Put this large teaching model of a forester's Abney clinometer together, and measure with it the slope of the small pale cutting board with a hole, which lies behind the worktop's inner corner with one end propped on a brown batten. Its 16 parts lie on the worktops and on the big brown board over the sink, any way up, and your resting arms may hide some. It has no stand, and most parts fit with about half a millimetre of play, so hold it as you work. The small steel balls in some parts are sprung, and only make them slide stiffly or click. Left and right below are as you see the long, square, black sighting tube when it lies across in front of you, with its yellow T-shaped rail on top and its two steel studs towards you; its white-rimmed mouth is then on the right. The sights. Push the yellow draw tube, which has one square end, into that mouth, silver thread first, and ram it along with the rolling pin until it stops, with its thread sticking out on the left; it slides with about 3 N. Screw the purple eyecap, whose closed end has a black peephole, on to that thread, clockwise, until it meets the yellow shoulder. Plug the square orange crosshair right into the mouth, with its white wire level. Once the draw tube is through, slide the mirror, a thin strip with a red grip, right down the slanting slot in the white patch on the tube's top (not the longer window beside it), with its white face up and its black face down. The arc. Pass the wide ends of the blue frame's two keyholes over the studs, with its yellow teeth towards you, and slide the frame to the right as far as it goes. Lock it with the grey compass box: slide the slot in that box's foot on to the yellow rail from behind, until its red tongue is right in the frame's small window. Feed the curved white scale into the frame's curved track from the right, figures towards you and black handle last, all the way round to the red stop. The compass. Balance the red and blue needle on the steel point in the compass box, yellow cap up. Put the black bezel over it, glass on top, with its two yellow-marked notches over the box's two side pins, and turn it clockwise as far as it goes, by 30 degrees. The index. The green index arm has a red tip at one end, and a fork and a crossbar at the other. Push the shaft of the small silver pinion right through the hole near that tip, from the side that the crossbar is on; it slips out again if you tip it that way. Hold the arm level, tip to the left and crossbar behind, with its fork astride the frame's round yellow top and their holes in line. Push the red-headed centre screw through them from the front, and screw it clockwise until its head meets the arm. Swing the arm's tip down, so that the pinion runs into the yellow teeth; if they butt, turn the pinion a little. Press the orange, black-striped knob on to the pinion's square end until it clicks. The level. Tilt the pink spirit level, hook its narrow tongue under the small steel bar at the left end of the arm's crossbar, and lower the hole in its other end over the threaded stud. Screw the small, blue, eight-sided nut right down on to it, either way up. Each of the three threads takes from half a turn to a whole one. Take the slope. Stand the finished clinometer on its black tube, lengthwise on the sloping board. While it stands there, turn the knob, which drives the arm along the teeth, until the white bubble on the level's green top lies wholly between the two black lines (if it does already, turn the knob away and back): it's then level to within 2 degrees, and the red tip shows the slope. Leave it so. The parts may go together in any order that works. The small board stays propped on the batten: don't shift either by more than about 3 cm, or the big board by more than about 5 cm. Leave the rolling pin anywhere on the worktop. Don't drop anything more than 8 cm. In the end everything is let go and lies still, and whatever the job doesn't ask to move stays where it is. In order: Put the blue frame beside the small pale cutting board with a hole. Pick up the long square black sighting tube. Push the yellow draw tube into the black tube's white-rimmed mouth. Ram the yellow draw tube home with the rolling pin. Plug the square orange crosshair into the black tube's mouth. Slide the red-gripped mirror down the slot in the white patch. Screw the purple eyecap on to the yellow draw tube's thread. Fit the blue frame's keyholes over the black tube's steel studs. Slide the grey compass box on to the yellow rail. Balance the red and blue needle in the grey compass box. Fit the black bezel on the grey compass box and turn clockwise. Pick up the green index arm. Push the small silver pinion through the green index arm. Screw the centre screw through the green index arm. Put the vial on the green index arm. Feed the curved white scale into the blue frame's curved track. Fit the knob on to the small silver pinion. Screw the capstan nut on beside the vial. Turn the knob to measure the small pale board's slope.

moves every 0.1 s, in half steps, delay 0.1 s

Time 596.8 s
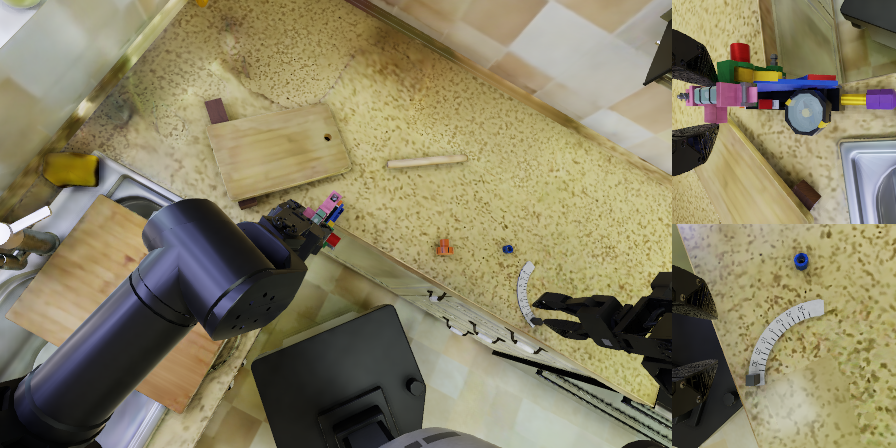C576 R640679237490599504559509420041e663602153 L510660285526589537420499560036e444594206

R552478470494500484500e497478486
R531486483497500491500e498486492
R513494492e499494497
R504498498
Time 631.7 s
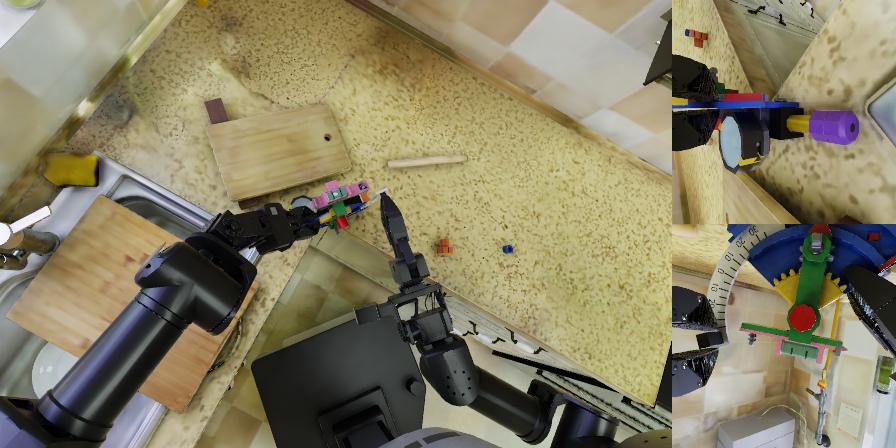C576 R546660297468491595492401488016e628651182 L514682288565571527462500593006e440606197

R495548494482496522490e502500501 L502504497
R491552492481496521490e505498503 L502504497
R500500500500500500490 L502504497
R500500500500500500490 L502504497
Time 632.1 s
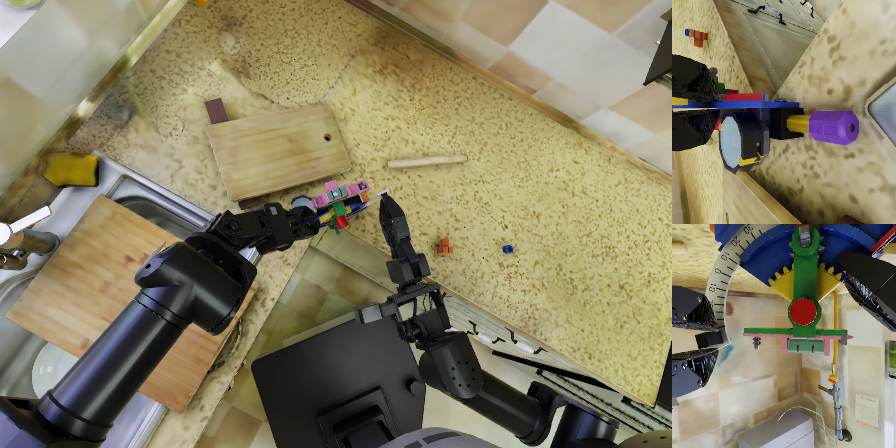C576 R547662297470492595505400493016e628651182 L514682288565571527462500593006e440606197

R499492497 L502504497
R498492499 L502504497
R498492499 L502504497
R498492499 L502504497
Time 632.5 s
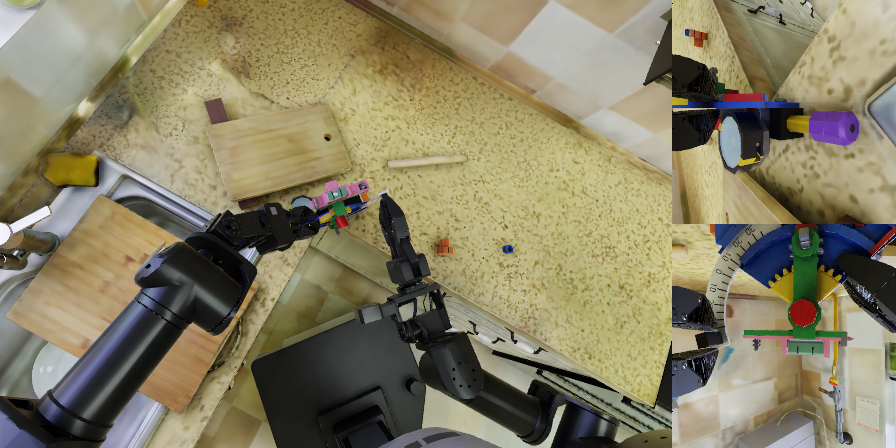C576 R547662297470493595505400494016e629651182 L514682288565571527462500593006e440606197

R498492499 L502504497
R496492499503498492490 L502504497
R492494497504498488490 L502504497
R488494496506498485490 L502504497
R485494494508496481490 L502504497
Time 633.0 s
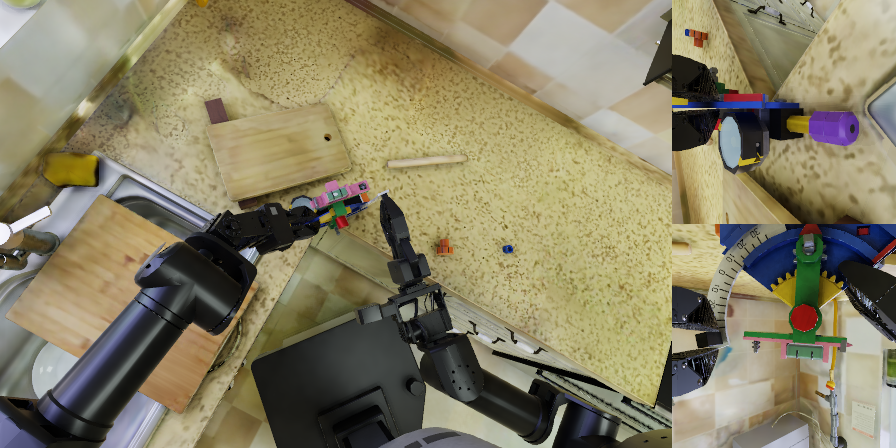C576 R547662297469494595499400493015e629651183 L514682288565571527462500593006e440606197

R483496496506496485490 L502504497
R485496494504496488490 L502504497
R489498498500496500490 L502504497
R496502502497496508490 L502504497
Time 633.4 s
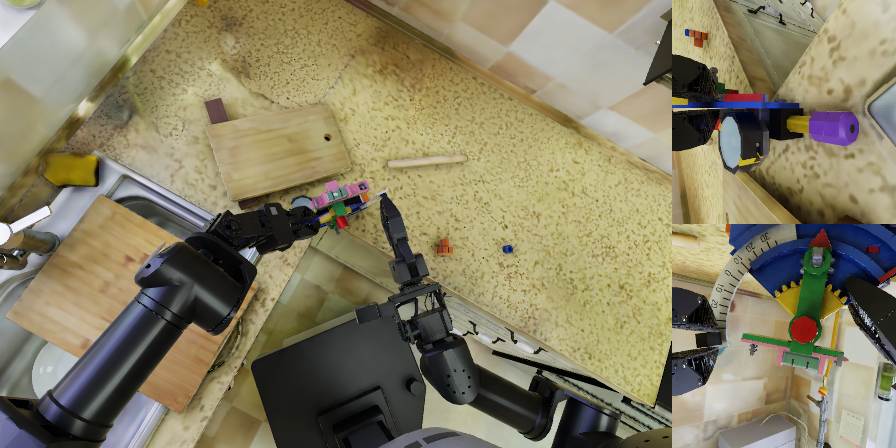C576 R546662297468494595490401491015e630651184 L514682288565571527462500593006e440606197

R488504499496496509490 L502504497
R480506494497498508490 L502504497
R477508491498498506490 L502504497
R479510488495496507490e495502504 L502504497
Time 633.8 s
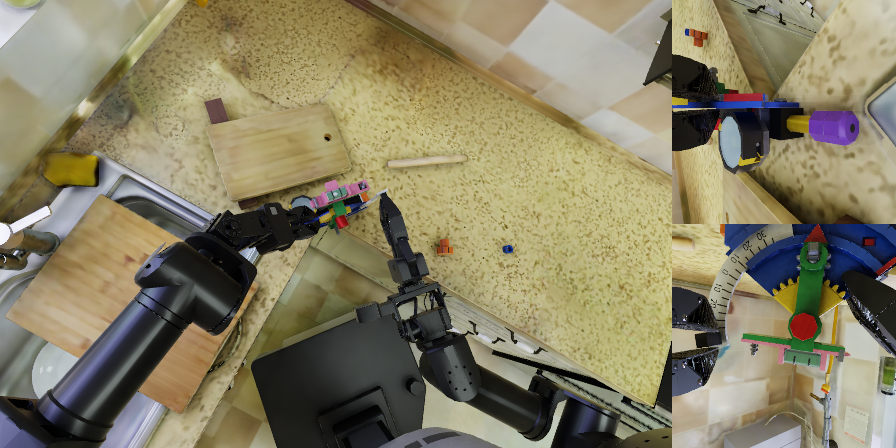C576 R546663297469493595495400491015e629651184 L514682288565571527462499593006e440606197

R483512486494494508490 L502504497
R487512486495494507490 L502504497
R491512492495496504490 L502504497
R495512494495496504490 L502504497
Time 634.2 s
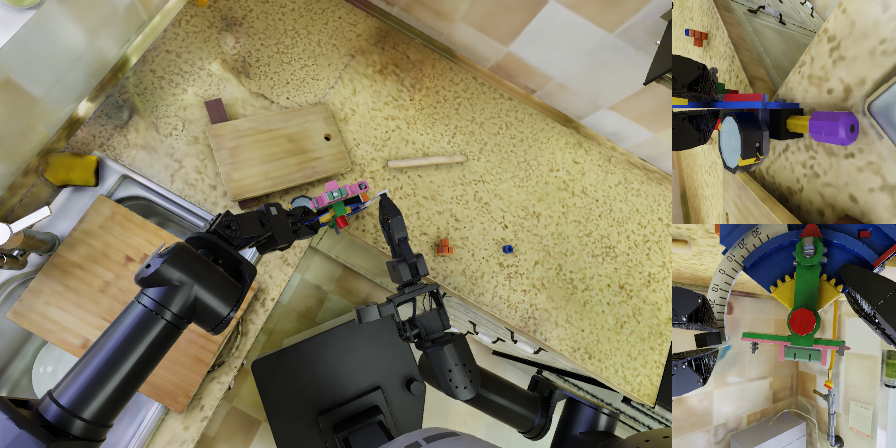C576 R546663297469493595500400492015e629651184 L514682288565571527462500593006e440606197

R496512495495496504490 L502504497
R498512496494496501490 L502504497
R498510496 L502504497
R496512499496498502490 L502504497
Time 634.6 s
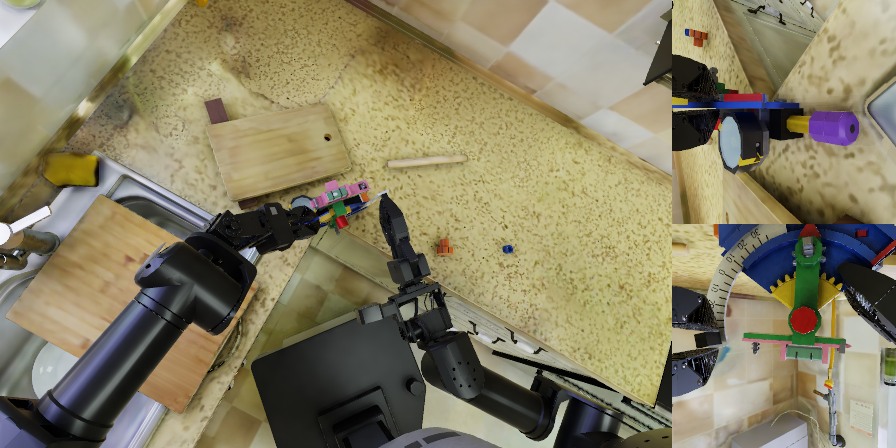C576 R547663297468493595502400493015e630650184 L514682288565571527462499593006e440606197

R494514501495498504490 L502504497
R493516503495498504490 L502504497
R491516499495498504490 L502504497
R489516498495498504490 L503504495
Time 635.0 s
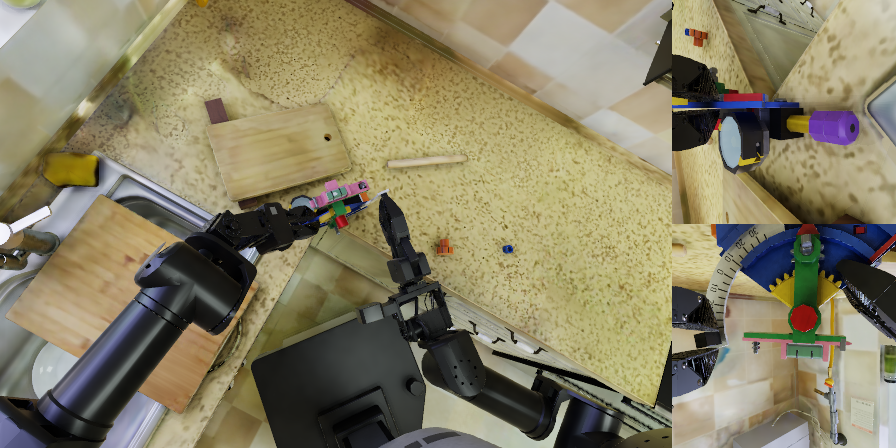C576 R546663297468493594504400494016e630650184 L514682288565571527462499592006e440606197

R486518495493498503490 L503504495
R485518494494498501490 L503504495
R483518493494498501490 L503504495
R481518492494498501490 L503504495
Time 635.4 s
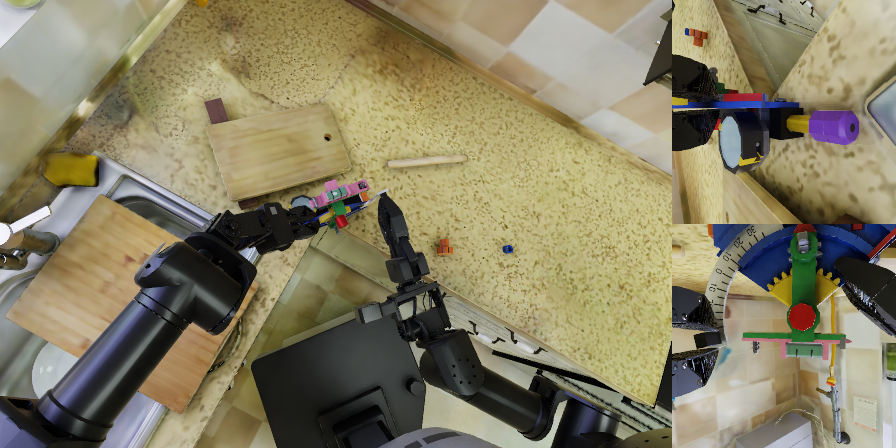C576 R546663297469492595506400494016e629651184 L514682288565571527462499592006e440606197

R481520489493496503490e499502509 L503504495
R481520489493496503490e500500510 L503504495
R481520489493496500490 L503504495
R481520489493496500490 L503504495
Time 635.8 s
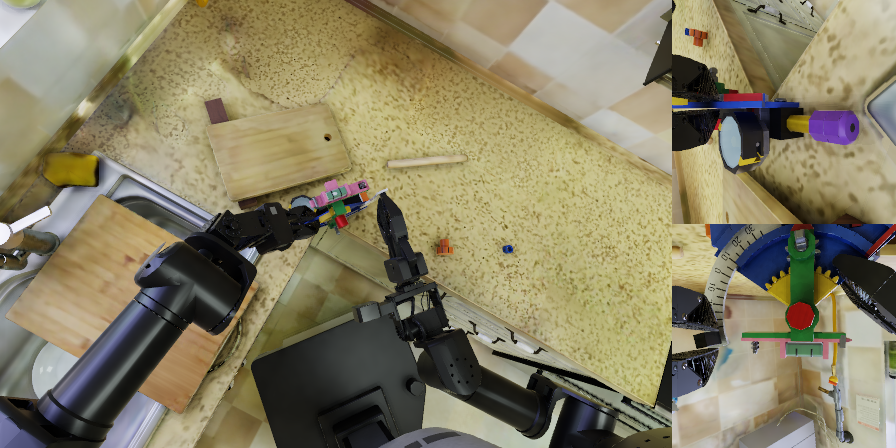C576 R546663298470492595507400494016e629651185 L514682288565571527462499592006e440606197

R481520489494494498490 L503504495
R481520489494494498490 L503504495
R481520489493494500490 L503504495
R482520490494496501490 L503504495
R484520489494496501490 L503504495
R482520487493494500490 L503504495
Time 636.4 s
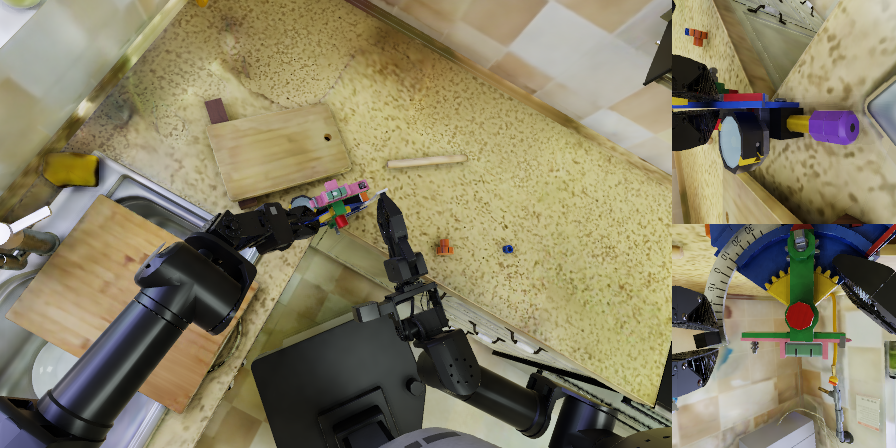C576 R546663298470492595507400494016e629651185 L514682288565571527462499592006e440606197

R482520490493494500490 L503504495
R482520490493494500490 L503504495
R484520489493496500490 L503504495
R484520489493496500490 L503504495
R484520489493496500490 L503504495
R484520489493494500490 L503504495
R484520489493494500490 L503504495
R484516489497496493490 L503504495
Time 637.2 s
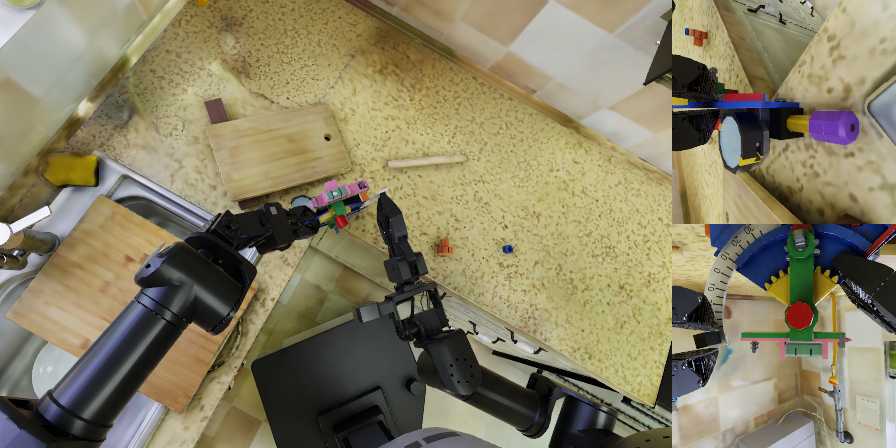C576 R546663298470492595507400494016e629651185 L514682288565571527462499592006e440606197

R484510489499496487490 L503504495
R485506490501496484490 L503504495
R487500491503494482490 L503504495
R487496491503494485490 L503504495
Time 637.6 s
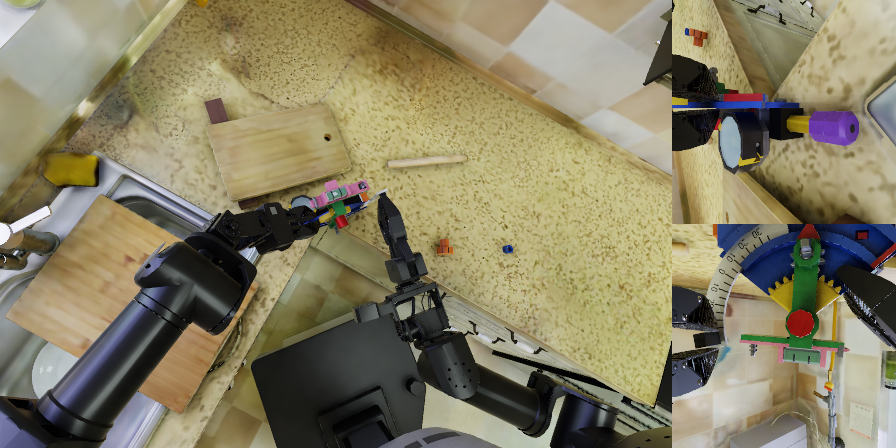C576 R546663297469494595498400493015e630651186 L514682288565571527462499592006e440606197

R487494494502496489490 L503504495
R492496497500498500490 L503504495
R497500501497498508490 L503504495
R489504498496496509490 L502504497
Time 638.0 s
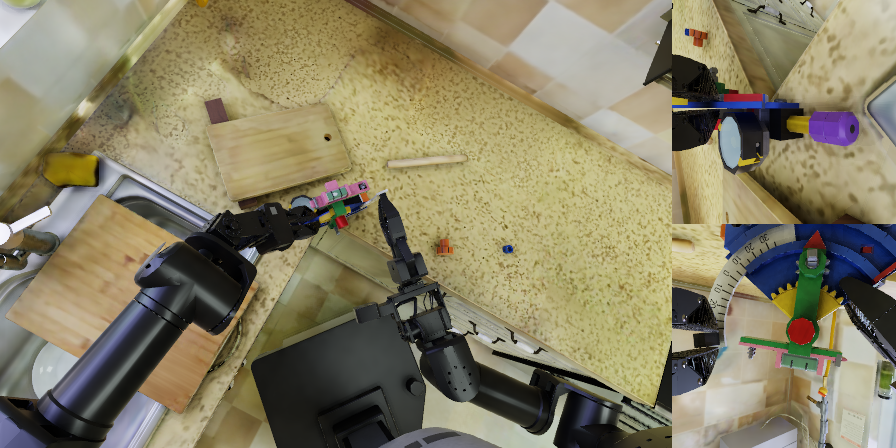C576 R546664297468495595495400493014e631650187 L514682288565571527462499592006e440606197

R482504495498498506490 L503504495
R478504492498498506490 L503504495
R481508489497496508490 L503504495
R483510486494496508490 L503504495
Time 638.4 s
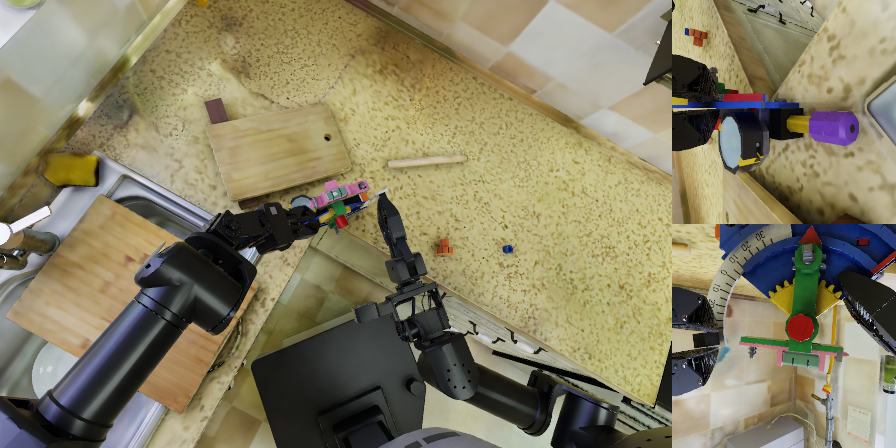C576 R545664297469494595499400493015e630651186 L514682288565571527462499592006e440606197

R488510489495496507490 L503504495
R493510493497496505490 L503504495
R495510494495494504490 L503504495
R498510496495496504490 L503504495
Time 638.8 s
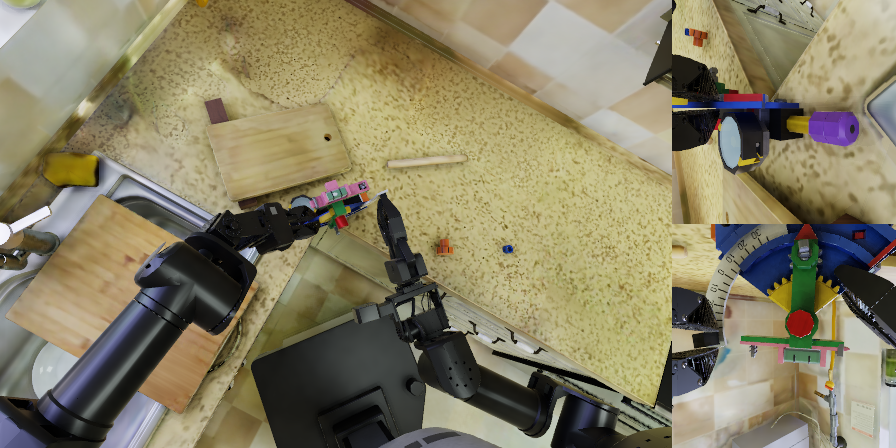C576 R546664297468494595503400494015e630651186 L514682288565571527462499592006e440606197

R499510497 L503504495
R498510499 L503504495
R497510501496498502490 L503504495
R496512502495498504490 L503504495
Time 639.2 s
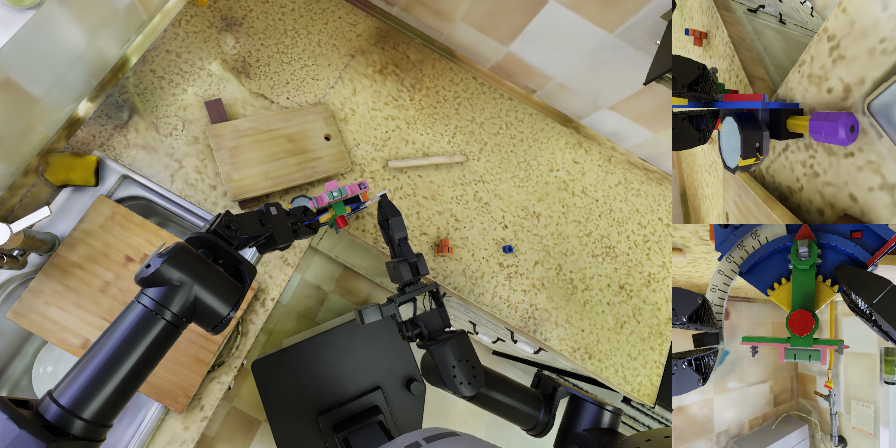C576 R546664297468494594504400495015e631650186 L514682288565571527462499592006e440606197

R496512502495498504490 L503504495
R493512500495498504490 L503504495
R489514498 L503504495
R488514496 L503504495
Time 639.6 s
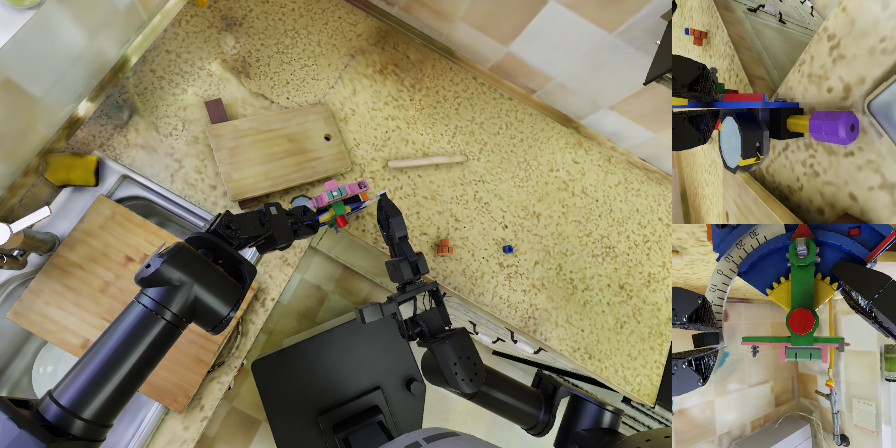C576 R546665297468494594507400496015e631650186 L514682288565571527462499592006e440606197

R486514495496498502490 L503504495
R485514494495498504490 L505504493
R483516493493498503490 L505504493
R481516492493498503490 L505504493
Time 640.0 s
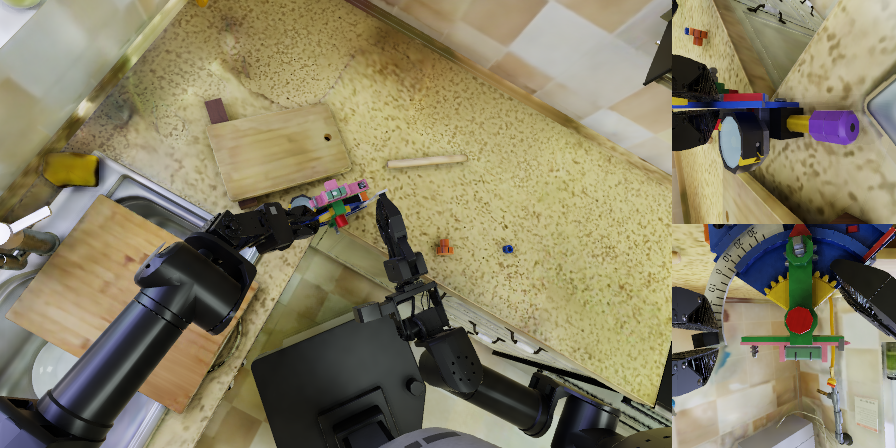C576 R545665297469493595508400496015e630651186 L514682288565571527462499592006e440606197

R481516489494496501490 L505504493
R482518490494496501490 L505504493
R482518490496496499490 L505504493
R482518490494496501490 L505504493
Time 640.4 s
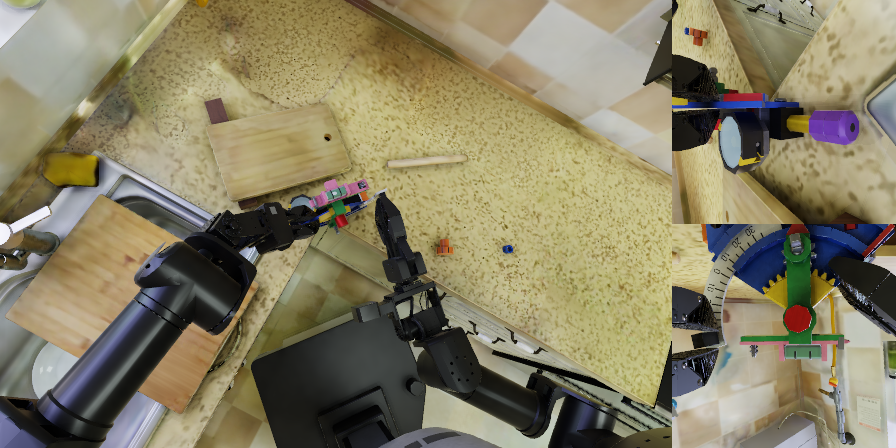C576 R545665298469493595509401496016e629651185 L514682288565571527462499592006e440606197

R482518490494496501490 L505504493
R484518489493496500490 L505504493
R484518489493494500490 L505504493
R484518489493494500490 L505504493
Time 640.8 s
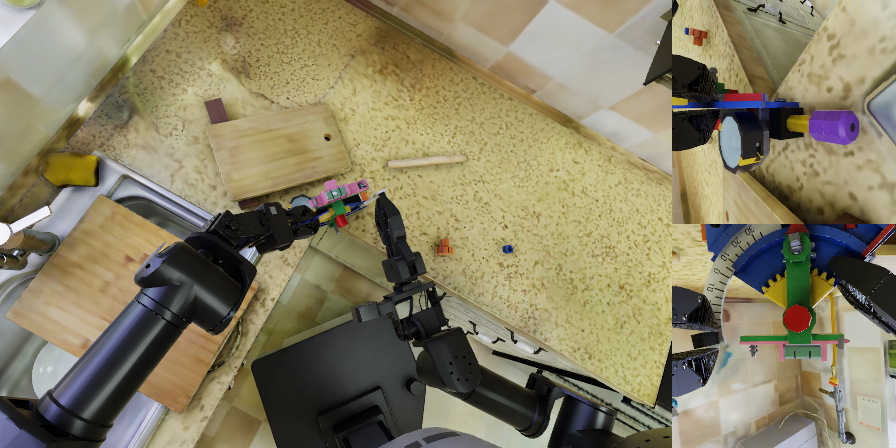C576 R545664298469493595509401496016e629651185 L514682288565571527462499592006e440606197

R484518489496496499490 L505504493
R484518489496496499490 L505504493
R484518489496496499490 L505504493
R485518490493496500490 L505504493
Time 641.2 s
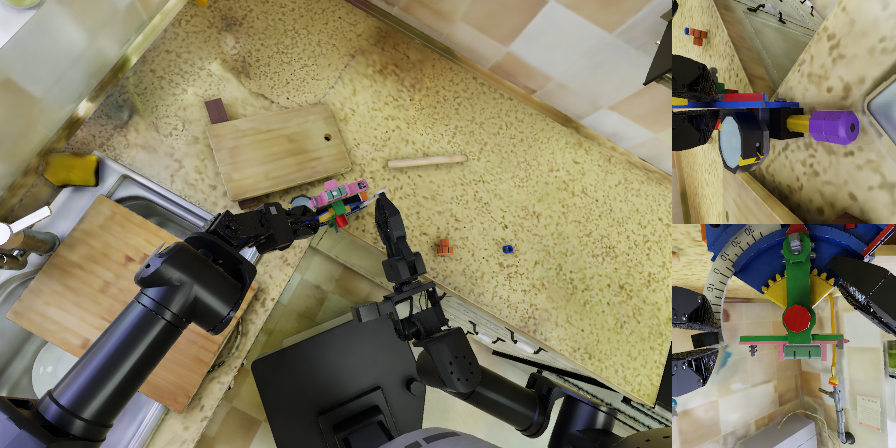C576 R545664298469493595509401495016e629651185 L514682288565571527462499592006e440606197

R485518490493496500490 L505504493
R484518489494496501490 L503504495
R484518489496496499490 L505504493
R485518490496496499490 L505504493
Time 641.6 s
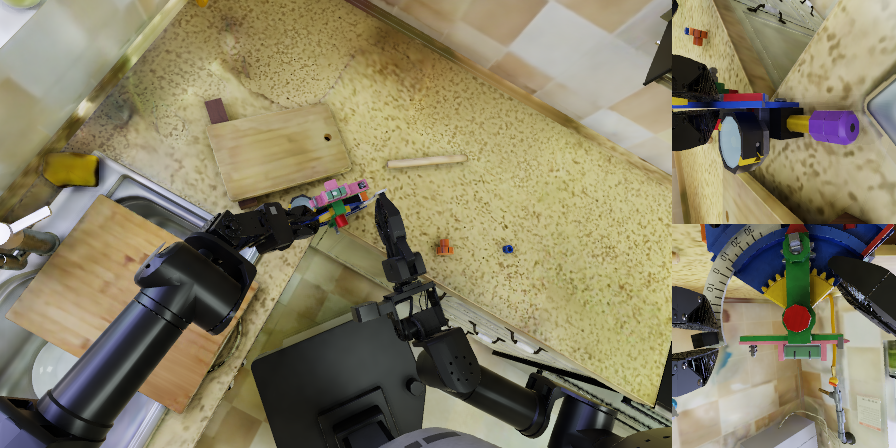C576 R545664298469493595509401496016e629651185 L514682288565571527462499592006e440606197

R485518490494494498490 L505504493
R484518491493494500490 L505504493
R484518491493496500490 L503504495
R485518490494496501490 L503504495
